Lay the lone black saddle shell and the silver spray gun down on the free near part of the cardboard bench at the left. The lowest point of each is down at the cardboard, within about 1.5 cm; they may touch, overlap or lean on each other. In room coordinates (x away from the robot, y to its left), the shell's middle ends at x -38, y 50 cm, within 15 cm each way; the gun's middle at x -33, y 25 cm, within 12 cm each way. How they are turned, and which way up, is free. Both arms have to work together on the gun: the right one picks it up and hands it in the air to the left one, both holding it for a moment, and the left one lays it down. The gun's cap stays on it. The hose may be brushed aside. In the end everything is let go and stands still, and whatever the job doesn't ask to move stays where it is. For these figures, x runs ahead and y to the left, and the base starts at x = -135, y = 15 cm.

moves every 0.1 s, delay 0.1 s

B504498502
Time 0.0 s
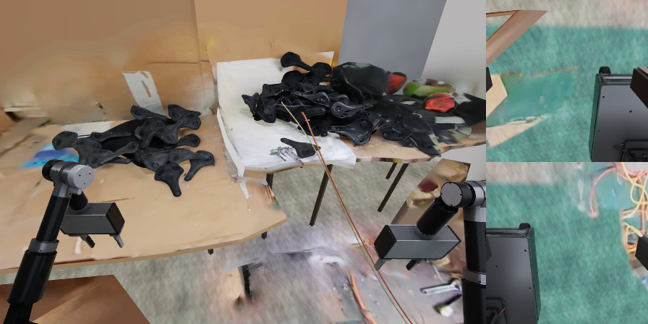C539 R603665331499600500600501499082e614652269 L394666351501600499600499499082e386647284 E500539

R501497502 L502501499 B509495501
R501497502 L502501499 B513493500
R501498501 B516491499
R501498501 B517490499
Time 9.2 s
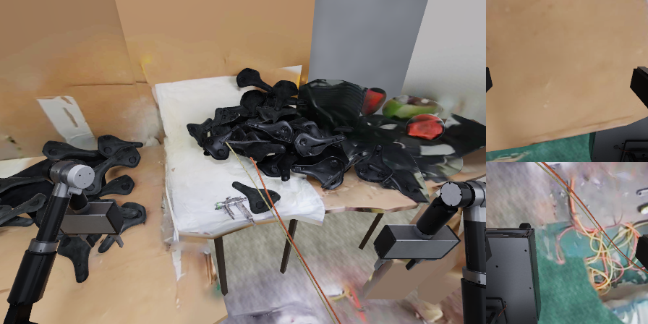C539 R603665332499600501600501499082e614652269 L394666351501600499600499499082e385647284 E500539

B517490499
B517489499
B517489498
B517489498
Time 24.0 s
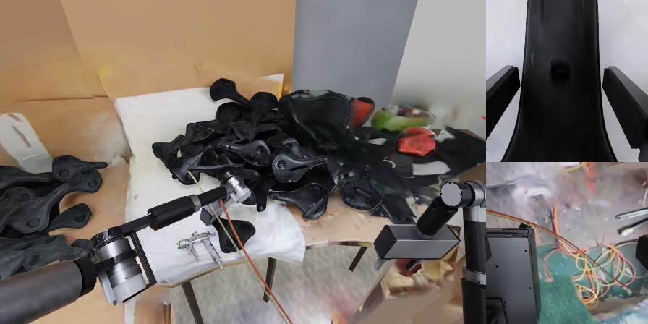C539 R603665332499600501600501499082e614652269 L470697399476595519562500578049e431609317 E500539

L498473501
L494472500500501500490
L479473495500507500490
L466473491500512499490
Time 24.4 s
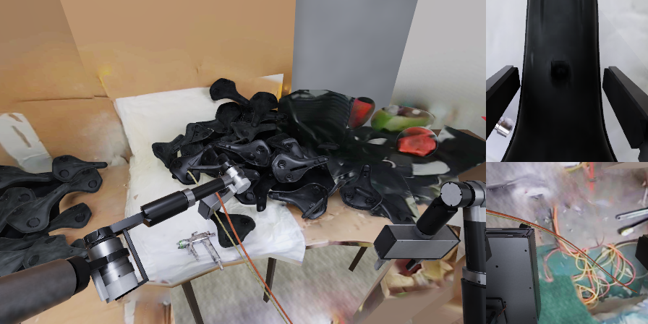C539 R603665332499600501600501499082e614652269 L464682398478595521568499573049e418613318 E500539

L458476489500512500490
L458475489500512500490
L458475489500512500490
L458474489501512500490e454513489
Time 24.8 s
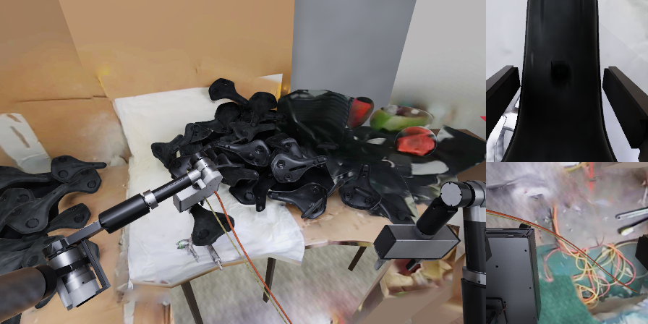C539 R603665332499600501600501499082e614652269 L447671393482595525581500559049e396620316 E500539

L458474490501512500490e457510488
L460475488500512499490
L458475489500512500490
L457474489500511500490
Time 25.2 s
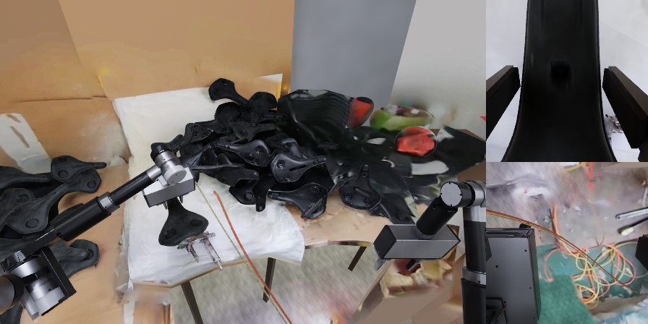C539 R603665332499600501600501499082e614652269 L432661389487595528590499544049e381621313 E500539

L476485494500506500490
L493496499
hold
hold
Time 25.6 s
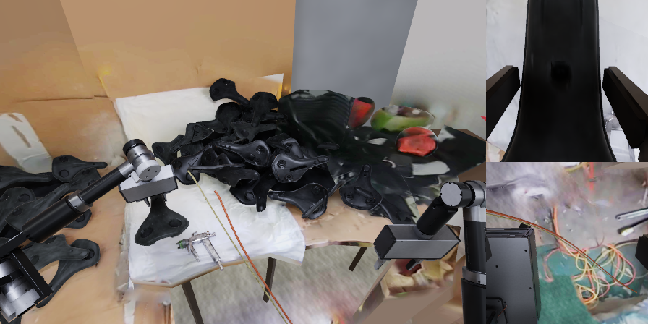C539 R603665332499600501600501499082e614652270 L424658387488595528592500539049e372620311 E500539

hold
B501499506
B501499511
B501499517
B501499517
B501499521
B501499521
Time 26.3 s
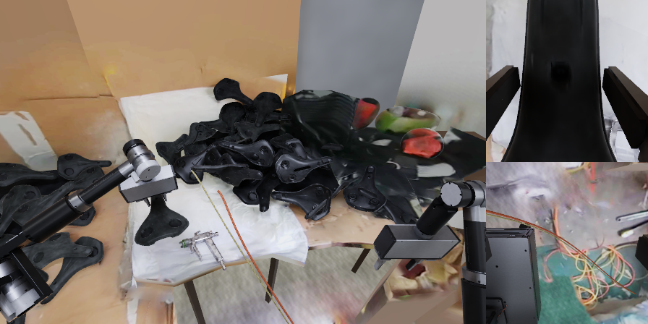C539 R603665332499600501600501499082e614652269 L424658387488595528592500539049e372620311 E500539

B501499521
B501499521
B501499521
B501499521
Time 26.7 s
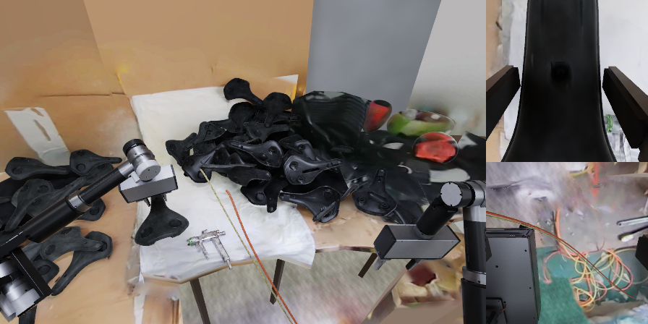C539 R603665332499600501600501499082e614652269 L424658387488595528592500539049e372620311 E500539

B501499522
B501499522
B501499521
B501499521
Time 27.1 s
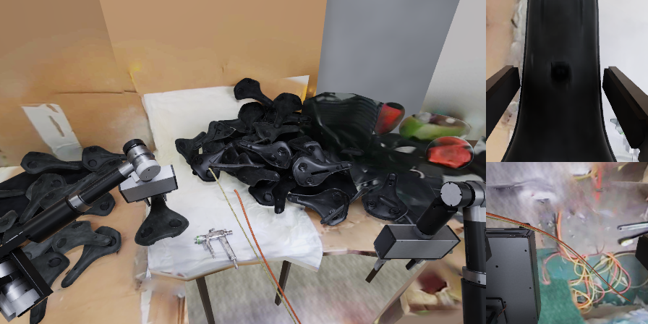C539 R603665332499600501600501499082e614652269 L424658387488595528592500539049e372620311 E500539

B501499521
B501499521
B501499521
B501499521
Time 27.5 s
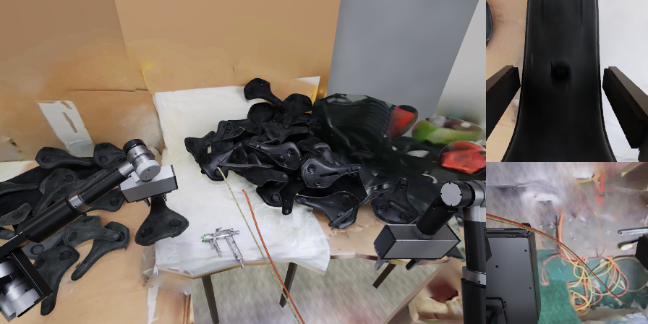C539 R603665332499600501600501499082e614652269 L424658387488595528592500539049e372620311 E500539

B501499521
B501499522
B501499522
B501499522
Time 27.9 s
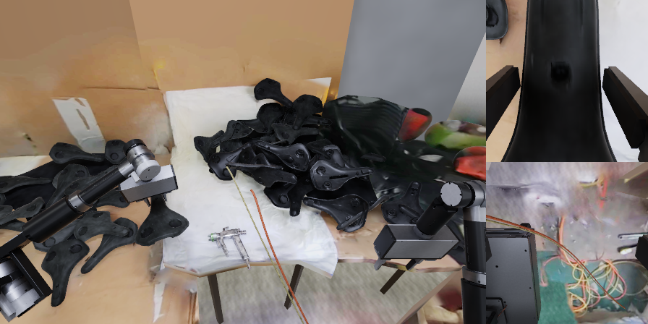C539 R603665332499600501600501499082e614652269 L424658387488595528592500539049e372620311 E500539

B501499521
B501499521
B501499521
B501499521
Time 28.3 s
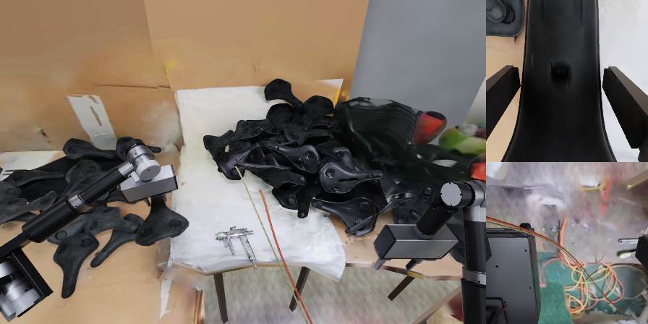C539 R603665332499600501600501499082e614652269 L424658387488595528592500539049e372620311 E500539

B501499521
B501499521
B501499521
B501499521
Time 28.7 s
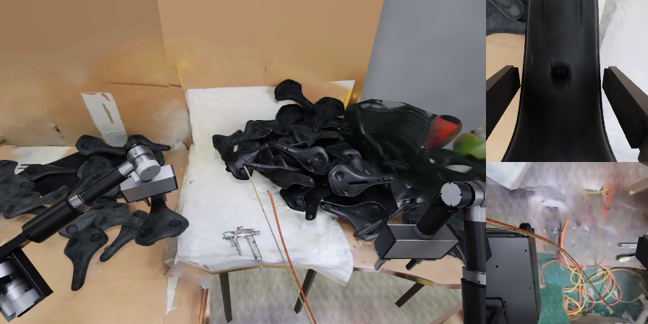C539 R603665332499600501600501499082e614652269 L424658387488595528592500539049e372620311 E500539

B501499521
B501499521
B501499521
B501499516
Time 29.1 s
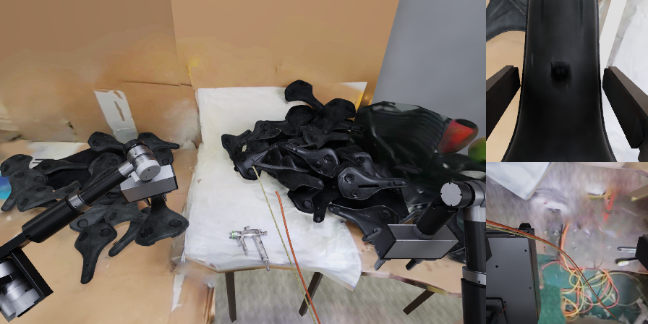C539 R603665332499600501600501499082e614652269 L424658387488595528592500539049e372620312 E500539

B501499510
B501499506
hold
hold
